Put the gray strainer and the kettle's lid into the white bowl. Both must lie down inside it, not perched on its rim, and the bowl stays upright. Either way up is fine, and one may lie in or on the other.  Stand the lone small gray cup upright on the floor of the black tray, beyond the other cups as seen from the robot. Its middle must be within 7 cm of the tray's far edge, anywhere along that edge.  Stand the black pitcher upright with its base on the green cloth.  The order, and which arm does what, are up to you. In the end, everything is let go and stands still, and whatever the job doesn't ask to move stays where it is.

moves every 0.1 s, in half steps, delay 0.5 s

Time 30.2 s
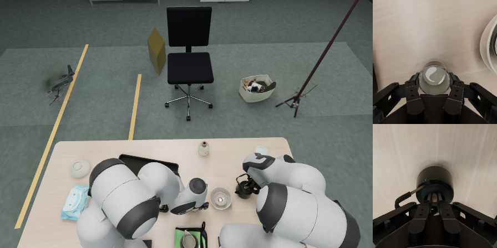C555 R583783347469595500503501400009e571634279 L513796324500600500598500480053e460640292

L496502496
L496502496
R500474498 L496502496
R502448496 L496502496
R504402494500498498490 L496502496
R506362494502498496490 L496502496
R492366492504478494490 L496502496
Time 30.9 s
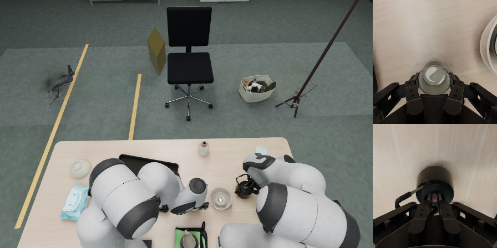C555 R583783347469595500503501400009e571634278 L513796324500600500598500480053e460640292

R477386487506458492490 L496502496
R463428482504442492490 L496474496
R457464480502432492490 L496446496
R455486482502426492490 L483402513
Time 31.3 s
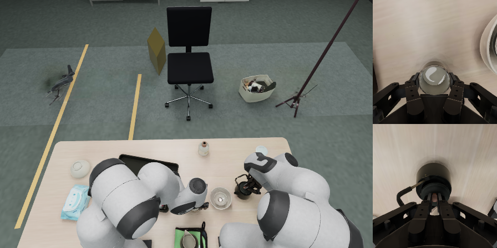C555 R581775345466594496507499400009e569634269 L513796324500600500598500480053e460640292

R457498482500424492490 L470362537506504500490
R457500482500422492490 L434366579512504499490
R459498484500422492490 L405384608514502499490
R459496486502422492490 L380424624512500499490
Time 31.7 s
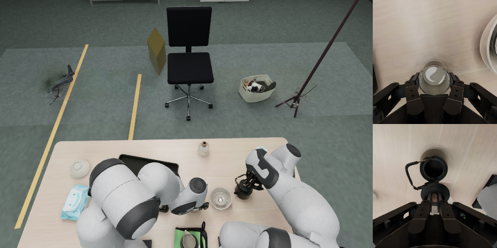C555 R575761343467594491532502405009e566636253 L513795322500600497598500481053e459638289

R459496488502422492490 L366458630508500498490
R459494488502422492490 L364480626506500500490
R458494490502422492490 L368490626
R458498492504422494490 L378490626
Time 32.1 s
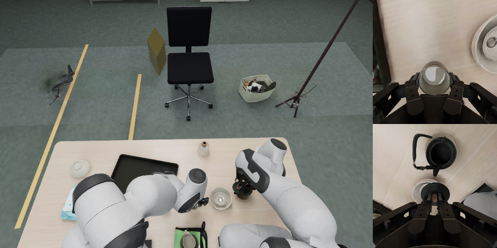C555 R565761339474594479567502425009e568637252 L509780329500600496598500480053e453635277

R458500494504422494490 L386490631
R464530496504428494490 L390494631504502500490
R470560497502436492490 L392498631
R486580503502458492490 L415512608
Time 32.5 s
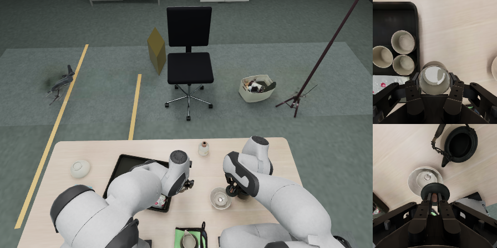C555 R556762335484594471591502458009e570637253 L489776348500600498598499482053e448634275

R500592508502476492490 L436522585
R509568512502488494490 L465518554
R511544517502494494490 L486508535
R511522521504496494490 L497496524506504502490
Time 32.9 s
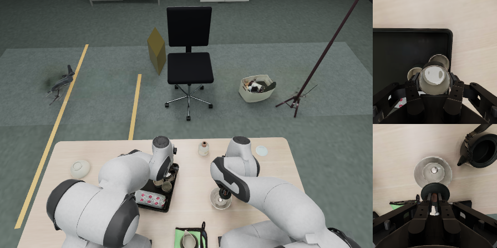C555 R548763332495595468600503494009e571636256 L471776366501600499599499483053e446635284

R509510522506498496490 L497488520508504502490
R507504522506498496490 L495484518508504502490
R507504522506498496490 L495484516508502500490
R507502518504498496490 L496488510506500500490
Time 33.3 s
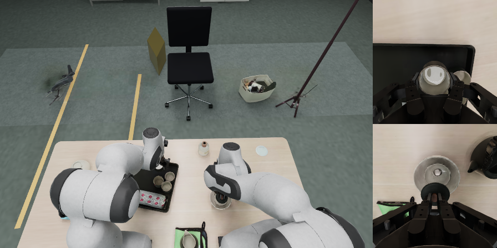C555 R547774330500594467600502503009e569634264 L464780374501600497599499483053e444637293

R505502512 L494492504
R506502508 L494494500
R504502504 L496496496
L498498494
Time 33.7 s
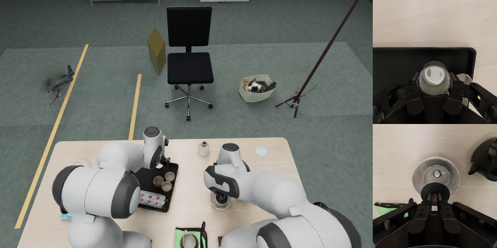C555 R547775332500595468600501504009e569634266 L464780376500600498598500481053e444638295

L498500494
L500502494
L500502496
hold
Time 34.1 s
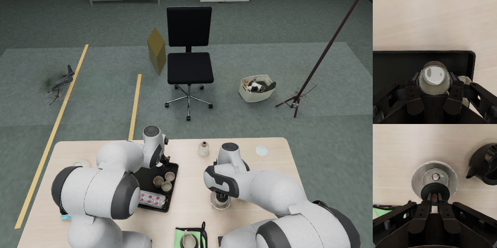C555 R548775333501595469600500505009e568634267 L463779377500600500598500481053e444637294

hold
hold
hold
L500524504
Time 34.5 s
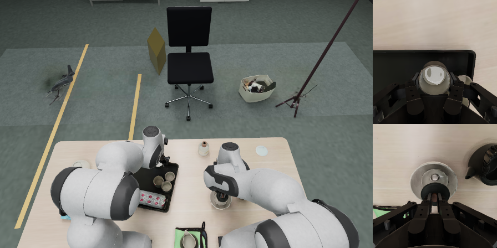C555 R548775333502595469600500505009e568634268 L463779377500600500598500481053e444637294

L498550510
R500522500 L498568510
R498546500 L498582510
R498560500 L500576508
R498570494 L502566508
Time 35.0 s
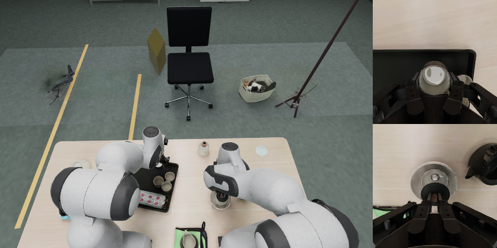C555 R548775333502595469600500504009e568634268 L463779377500600500598500481053e444638295

R498564492 L504552510
R496554492 L503540514
R492542494 L505530516
R490532496 L505526516
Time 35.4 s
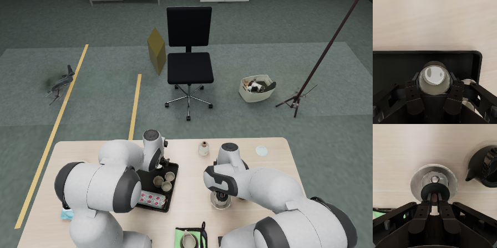C555 R548778334502596470600499504009e567634272 L462787377500600501598500481053e444639300

R490524496 L505520514
R490518498 L505518512
R490512498 L505516512498500500521
R488508499 L505514512500500500521
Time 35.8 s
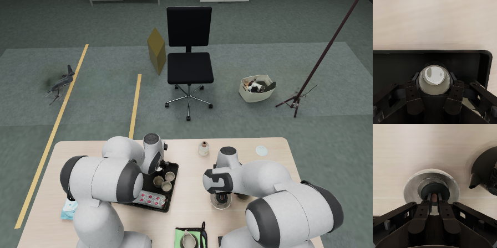C555 R549786334503595470600498504009e564634281 L462792376500600500598500481053e444642305

R488506499 L505514512500500500521
R490504500 L505514512498500500514
R490504500 L506514510498500500506
R490504500 L506510506
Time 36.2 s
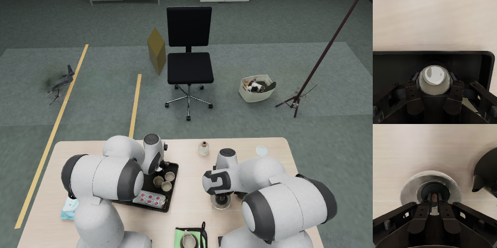C555 R549789334503595469600498503009e563634285 L462793376500600500598500481053e444642306

R492504500 L504506504
R496504500
hold
L498496498
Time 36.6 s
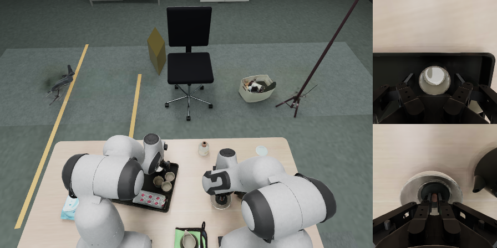C555 R549789334503595469600498504009e563634285 L462794377500600501598500481073e444643307

L498496496
L498496496
R500498500500500500516 L500496496
R500498500500500500516 L500496496
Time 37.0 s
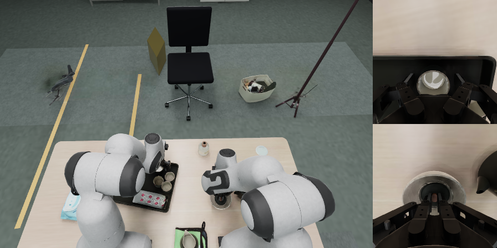C555 R548789333502595469600500504009e562634286 L463795378500600500598500481073e444644309

R500498500500500500516 L500496496
R500498500500500500508 L500496496
L500496496
L500496496
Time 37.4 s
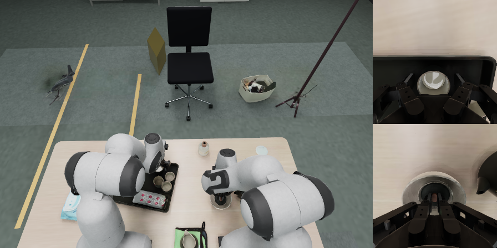C555 R548790334502595469600500504009e562634286 L463795378500600500598500481073e444644309

L500496496
L498498496
L498498496
L498498496
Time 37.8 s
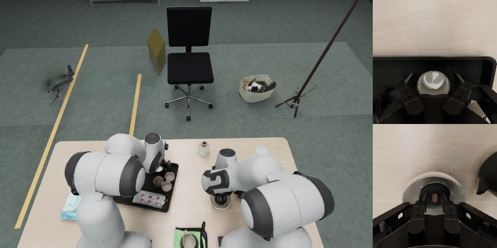C555 R548790334502595469600500504026e562634287 L463795378500600500598500481073e444644309

hold
L500478498
L500458498
R500470498 L500422500
R500442498 L502394498
R500398498 L502378498
R502362500 L500372496
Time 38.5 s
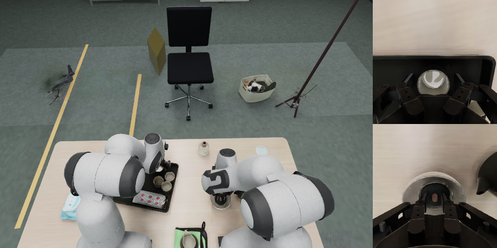C555 R548790334502595469600500504026e562634286 L463794378500600500598500481073e444643307

R506360500506502498540 L500392496500504498512
R510374498506502496540 L500412494500504498512
R516418495506504494540 L500450496500504498509
R518456493504504494540 L502478498
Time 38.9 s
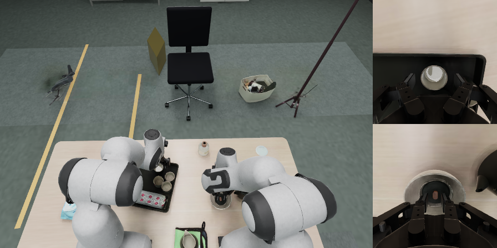C555 R547785333501594467600501505026e564634280 L463783379499600500599501483073e444639298

R518484493502504492540 L502498498
R518500493500504492531 L502506498496504496500
R518504493500504492523 L504506498496504496500
R518504493500504492515 L504506500
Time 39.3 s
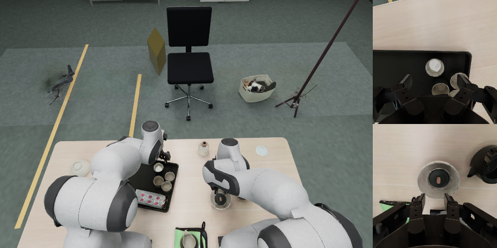C555 R545766334499595468600503506045e570634264 L462767378498600501599502483085e443635286

R514504493500502494507 L502504502
R510502494 L500504504
R504500496 L498504504
L498504504
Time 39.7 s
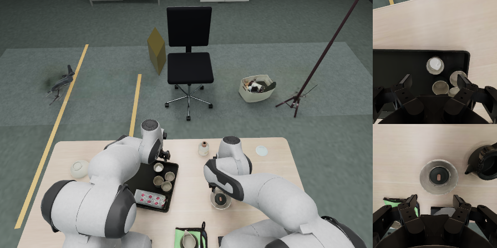C555 R546764334499595469600502505077e571635258 L462766378499600501599501483085e443635284

L500502504
L502502506
L504500506
L502498506
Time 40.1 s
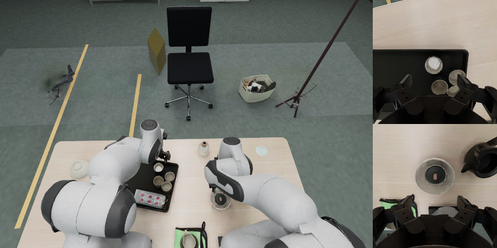C555 R548765334501595469600500504084e571636258 L463766377500600500598500481085e443635284

L502498504
hold
hold
hold
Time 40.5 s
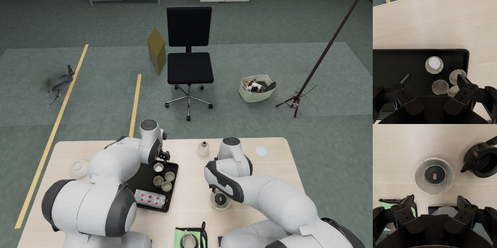C555 R548764334502595469600500504084e571636257 L463767377500600500598500481085e443635284

hold
hold
hold
hold
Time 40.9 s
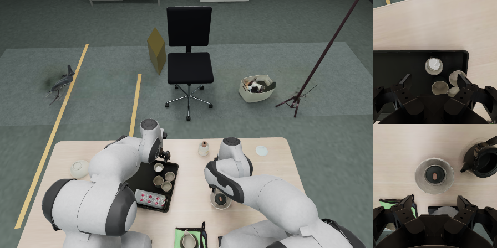C555 R548764333502595469600500504084e571636257 L463767378500600500598500481085e443635285

hold
hold
hold
hold
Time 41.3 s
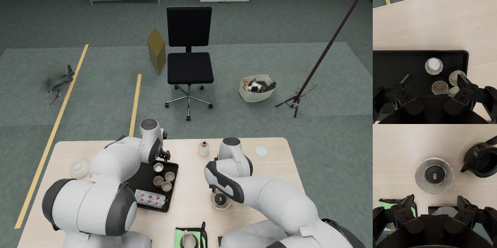C555 R548764333502595469600500504084e571636257 L463767378500600500598500481085e443635285

hold
hold
hold
hold
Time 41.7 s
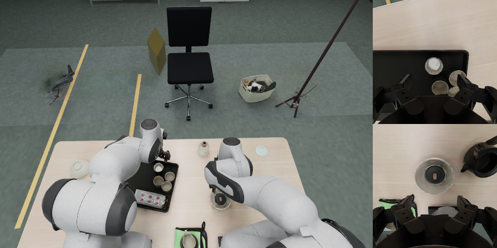C555 R548764333502595469600500504084e571636257 L463767378500600500598500481085e443635285

done
